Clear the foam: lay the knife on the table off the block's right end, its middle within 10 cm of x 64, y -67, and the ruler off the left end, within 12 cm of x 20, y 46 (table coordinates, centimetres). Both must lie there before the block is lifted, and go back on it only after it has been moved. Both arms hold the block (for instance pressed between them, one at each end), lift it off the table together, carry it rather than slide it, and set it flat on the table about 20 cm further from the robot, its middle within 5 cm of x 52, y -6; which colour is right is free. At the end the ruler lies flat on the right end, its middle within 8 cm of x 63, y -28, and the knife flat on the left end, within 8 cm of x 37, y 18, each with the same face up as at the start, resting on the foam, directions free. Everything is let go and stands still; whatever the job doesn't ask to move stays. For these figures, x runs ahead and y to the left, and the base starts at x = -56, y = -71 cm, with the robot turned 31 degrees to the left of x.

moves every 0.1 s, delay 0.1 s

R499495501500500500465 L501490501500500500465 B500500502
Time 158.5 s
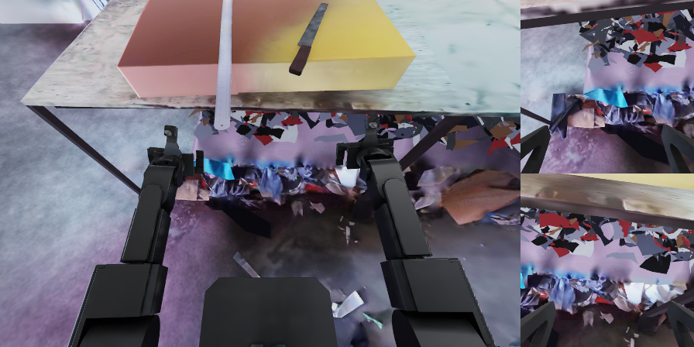C560 R574625352506551586599486501099e583604234 L442630348493556583599512501099e437604231

R497493500499500500465 L502480503499500500464
R496485501500500500479 L503465505501500499478
R494477503501500501500 L504454509
R493473505 L504448512504499499500
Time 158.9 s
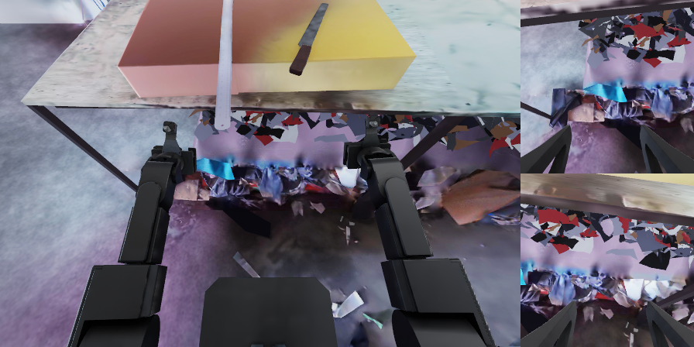C560 R574623351507554584599486500064e583604234 L443624347493560580599512500062e437604232

R492479505 L501462511504499499500
R490473505502501501500 L503455510503500499500
R488466505500502502500 L503447508
R485452509503501502500 L507427518504499498500
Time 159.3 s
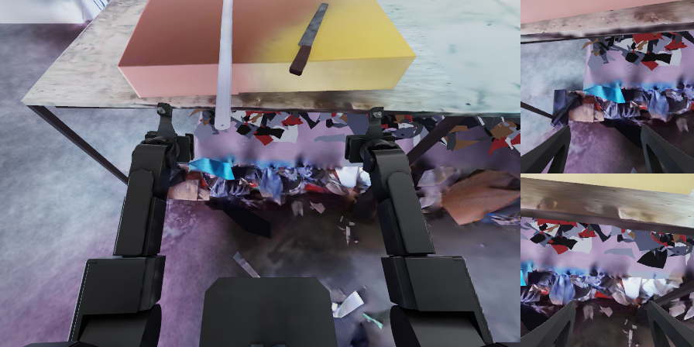C560 R573616352509556583599487498064e582604237 L445611349493562578599511500062e437603238

R486449510503501501500 L510423522505499498500
R487453508502501502500 L518434529504499498500
R485454507502501502500 L526446534502499497500
R485459507503501501500 L534465535500501497500
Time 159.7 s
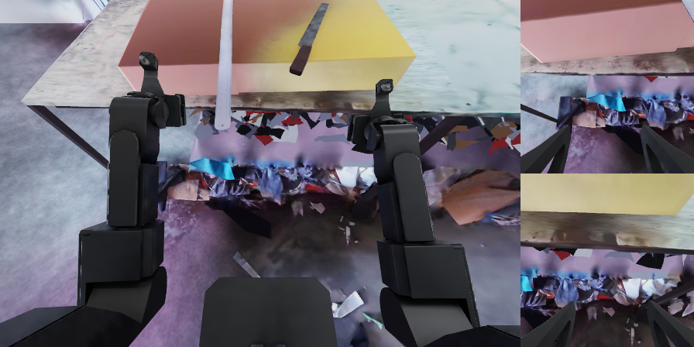C560 R571600355512557582599489493064e579603244 L447585358491560580599509504062e439600253

R484465507503500501500 L534482534499502498500
R485472505501500502500 L530495530497501498500
R488479504 L523498520497501498500
R487478505502500501500 L525497522
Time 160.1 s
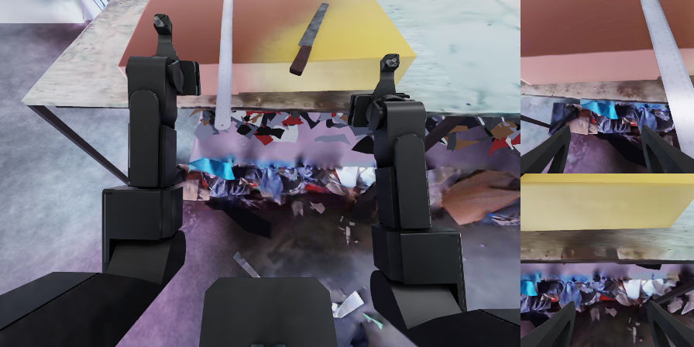C560 R568589357512556582599491491064e576602251 L456580369493561579600506504062e446595267

R486478505500502501500 L526499526498500499500
R481473507500502502500 L533499532497501499500
R483477506 L528496523e509485524
R484483506501501502500 L525499522498501499500e505484522
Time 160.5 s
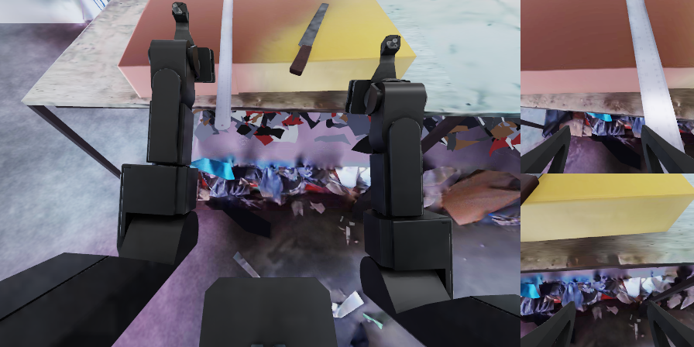C560 R564582359515557581599492488064e571601257 L464580379494562578600504505062e451590276

R485488505498505503500 L525501526
R479485509498505504500 L528499532497501500500
R480489509499501503500e492492518 L525497522
R483497508498502502500e495493514 L528498521498501499500
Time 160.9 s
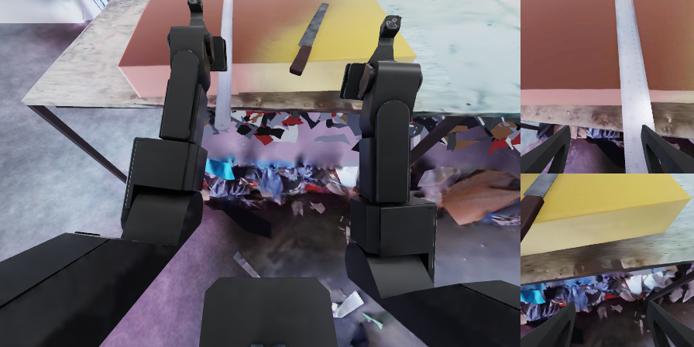C560 R560577361518559579598497480064e565599263 L470579388494564577600503505062e453584284

R486502508496504501500 L527501525e509477524
R485500510496504502500 L531500529497501499500e509470528
R482499508498502503500 L525497521498503501500
R483501506498501502500 L520499517498501500500
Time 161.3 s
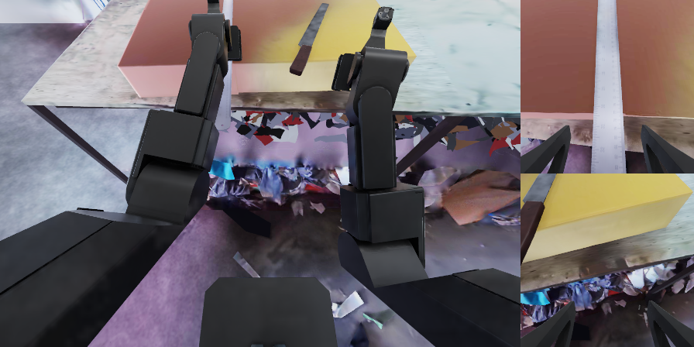C560 R557577363522563575596499473064e562596268 L477579398494564576600502506062e457577292

R487502505497502501500e498494510 L521503514
R486500506498502501500e500493512 L523499514497501499500
R489498506499500499500 L519495512e504479516
R494501504498501500500 L515496511e500481514
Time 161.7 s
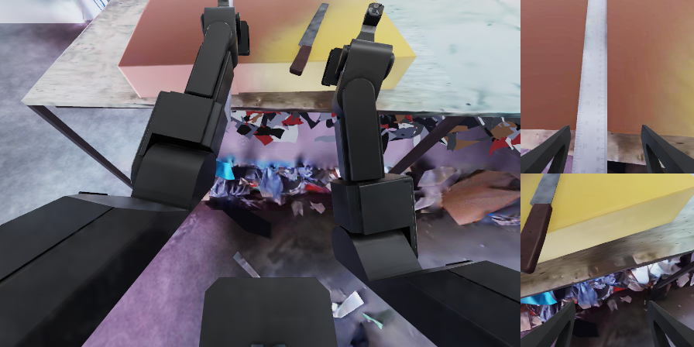C560 R554577364523565573595501469064e560595271 L483580403496566575600497507062e460571296

R494502503 L508497509500502504500
R491500504499500500500 L506499507
R491500503499500501500e501495507 L507499507
R490500503498500501500e503495508 L508497507499500500500
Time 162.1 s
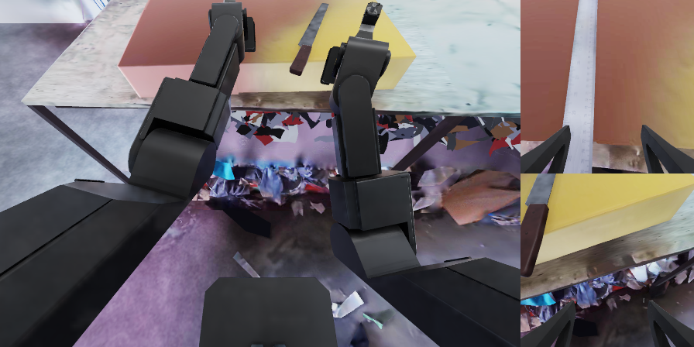C560 R553577365524566571594502466064e559594272 L484581406495566575600500506062e460567299

R493499504 L509495507
R499499503 L511495505e500486508
L511496502e499490506
L504495502500501503500
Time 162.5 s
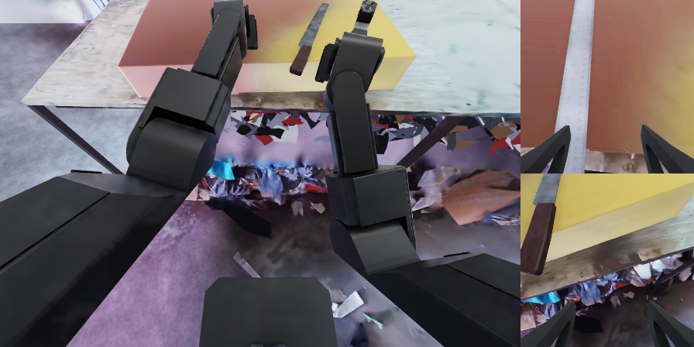C560 R551577365523567571594502467064e559593274 L488581407497567574600498505062e460564301

L501495501
L501495502
L501496502
L502497501
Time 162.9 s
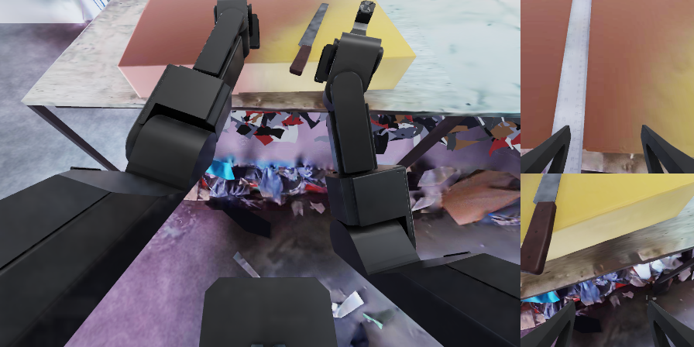C560 R550577366523567570594502467064e559593274 L487580408496567574600499506062e461563302

hold
hold
hold
hold
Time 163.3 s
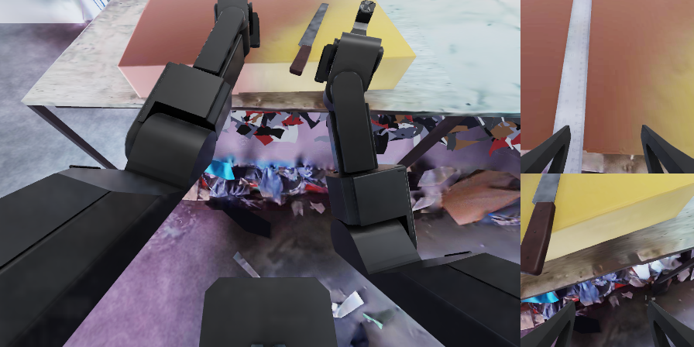C560 R551577366524567570594501467064e559593275 L487579408496567574600500506062e460562303

hold
B505501500
B509502500
B514503501
B517505501
B519506501
B519506501
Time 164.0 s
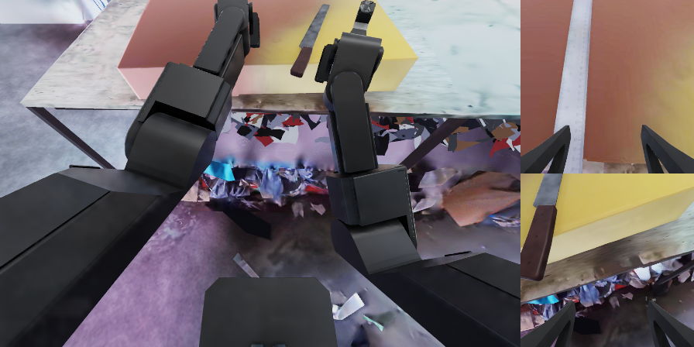C560 R548578365524567570594501467064e556594273 L484580407496567574600500506062e457563302

B520506501
B520506501
B519506501
B519506501
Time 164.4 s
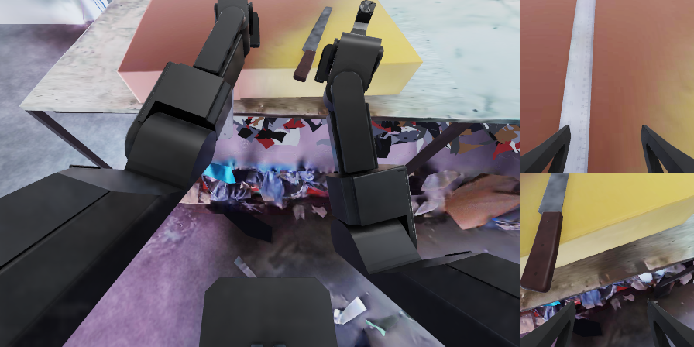C560 R548576368523567571595501468064e557592276 L484578410495567574600500507062e458561304

B519506501
B519505501
B519505501
B519505501
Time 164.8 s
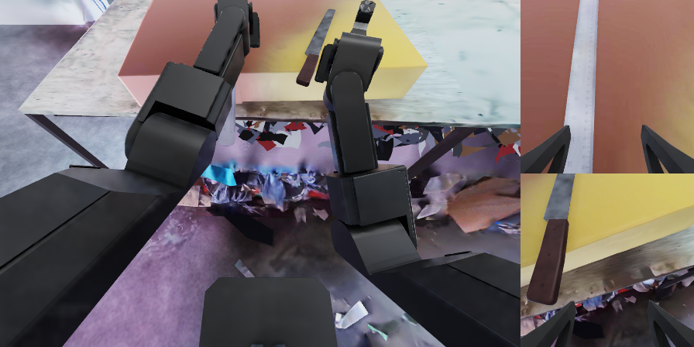C560 R549578361523567571595501468064e559594269 L485581403495567574600500507062e459564297

B519506501
B519506501
B520506501
B520506501
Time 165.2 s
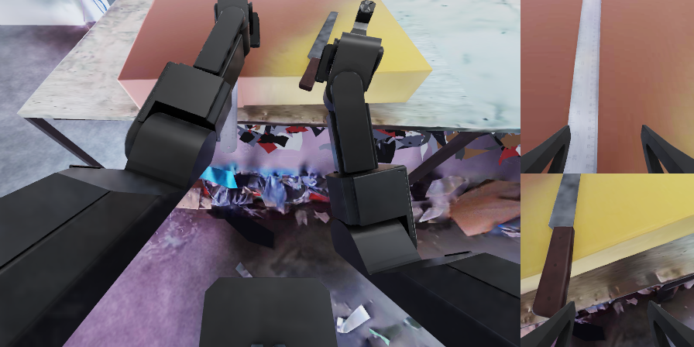C560 R545581364524567570594501466064e554597273 L482584407496567574600500505062e455567301

B520506501
B519506501
B519506501
B519506501
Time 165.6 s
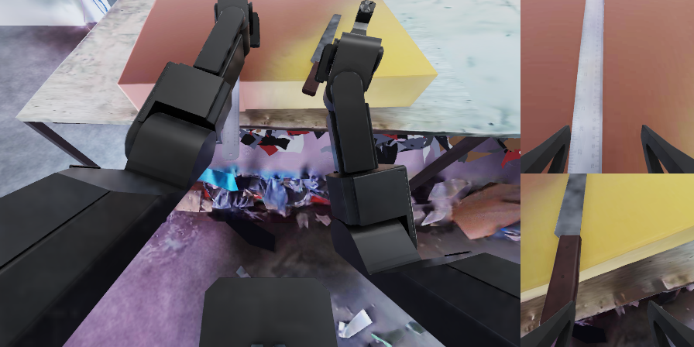C559 R542581369524567570594501467064e551596277 L479583411496567574600500506062e452566306

B519506501
B519506501
B519506501
B519506501
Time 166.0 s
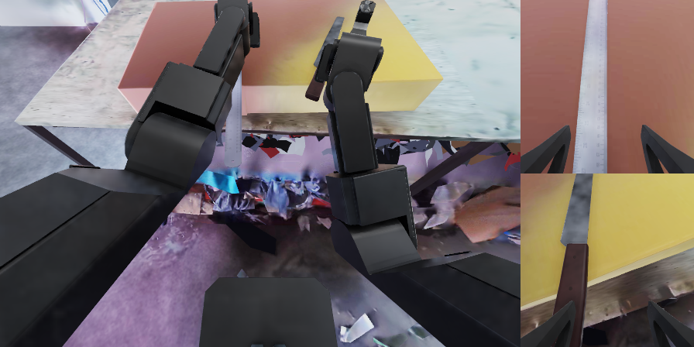C560 R547582366523567571595501468064e556598274 L483584407495567574600500507062e457567302

B519506501
B520505501
B520505501
B520505501
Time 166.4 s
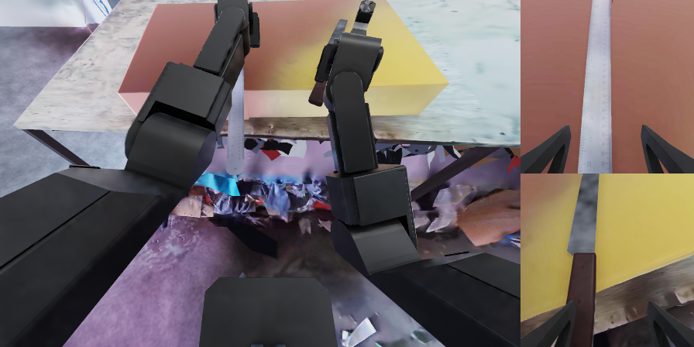C561 R550581364524567570594501467064e558597273 L486583407496567574600500506062e459566301

B519506501
B519506501
B519506501
B519506501
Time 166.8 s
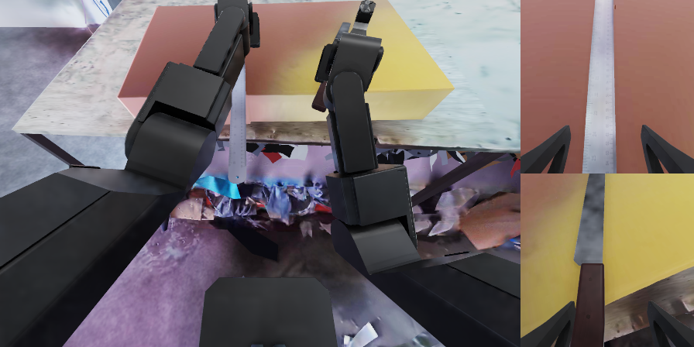C560 R548579366524567570594501466064e556594274 L485581409496567574600500505062e457564303

B519506501
B519506501
B519506501
B519506501
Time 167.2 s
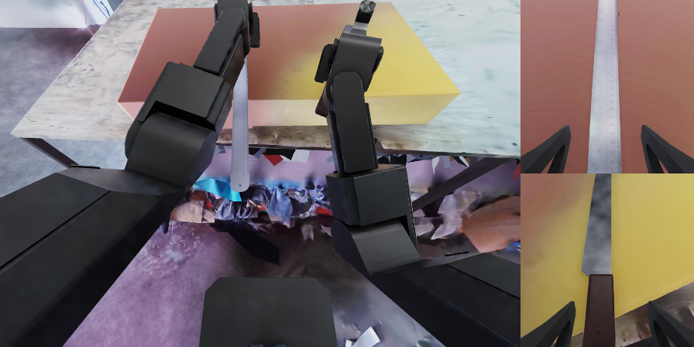C560 R546581366524567570594501467064e554596274 L482583408496567574600500506062e455566302

B515504501
B510503500
B505502500
hold
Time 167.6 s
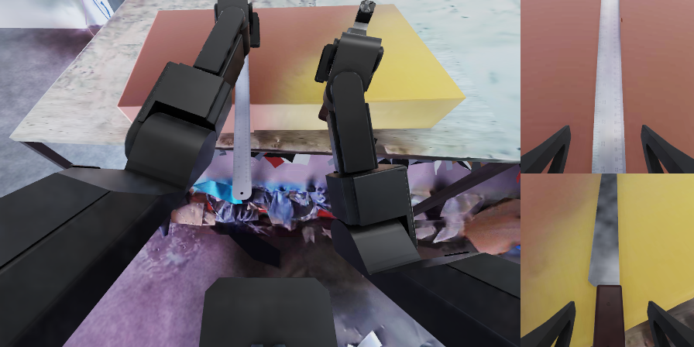C560 R546578362524567570594501467064e555594271 L482581404496567574600500506062e456563299

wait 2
R501508503499501500500 L500510502498501501505
R503515506 L501519504496502501505
R502514505498501501500 L499517503496501500500
R501515501 L498515501
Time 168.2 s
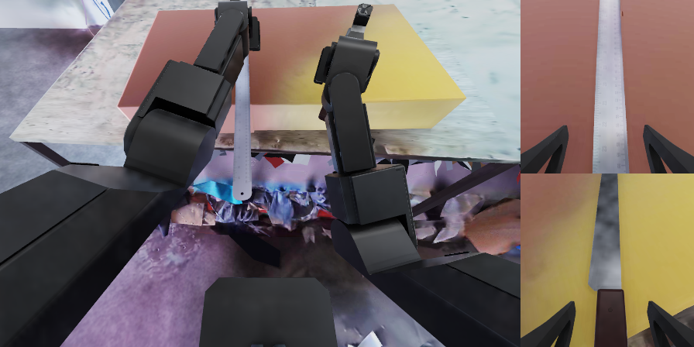C560 R546583362526567569594500465064e553595269 L483587405497569572600501503066e455564299

R501515501 L500513501
R501516500e508501498 L501515500
R501517499497501501500e510501498 L502514499498500499500e498497502
R503513498 L503511498e498496502
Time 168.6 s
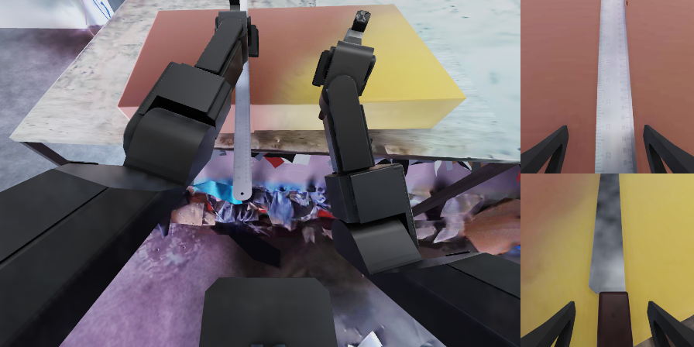C560 R547586364526567569593501463064e554595269 L484592405500570571600498503066e455563300

R500511498 L498506500500500503500
R498511498 L498506500
R498512497 L499506500
R498514496e507502496 L499509499
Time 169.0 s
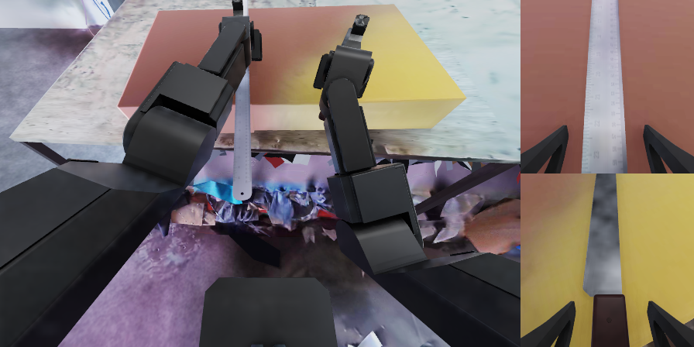C560 R548587364527567569593500463064e556595269 L485593406499569572600499502067e455563300

R498514497e509501496 L498512498
R501511498 L498512497
R501510497499500500490 L498512497498500501487
R499508497499500501490 L498511497498500501487e497498501
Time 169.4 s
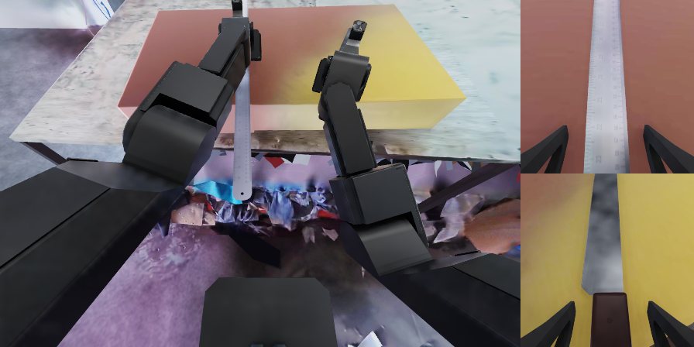C560 R547589364527567569593501463059e558595269 L484593406498568573600500503061e455562300

R499508496498500501495 L498511496497500501493e497499500
R499506497 L499511496498501502500
R499506497 L496509497
R499505497 L498509497
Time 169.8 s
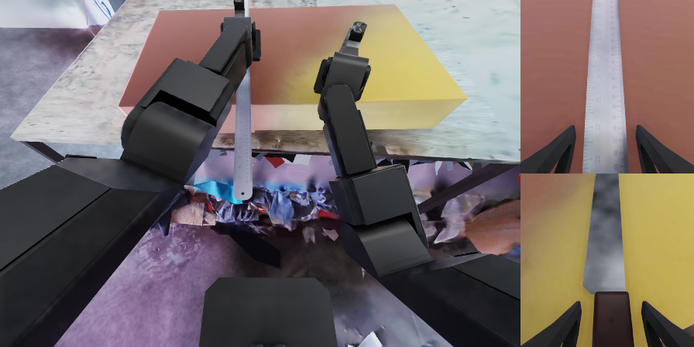C560 R547589365525568569594501465053e559594270 L484591406497569573600501504053e456560300

R499504498499499500462 L498509497498500499470
R499501499500499500462 L498509497498500500470
R500499500500500500476 L497508497498499500483
R500499500500500500482 L497508497498499500487
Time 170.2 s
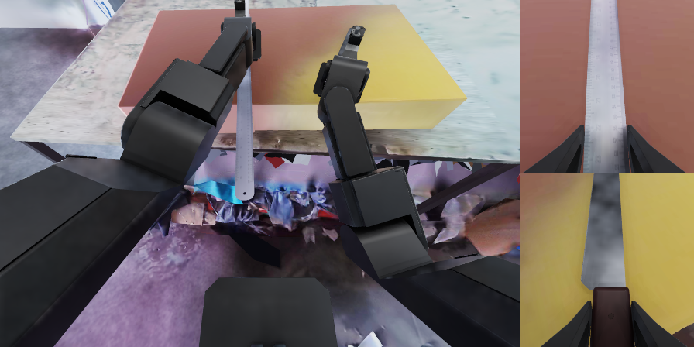C560 R547590365524568569594501465035e559594270 L484591406497568573600501503037e456560300

R500499500500500500482 L497507497498499500487
R500499500500500500482 L497507497498499500487
L498507497
L498507497
L498507497
L498507497
L498507497
L498507497
L498507497
L498507497
R500491500 L498496498
R500483500 L498485498
R508476499 L486478506
R515470498503499499490 L474470516
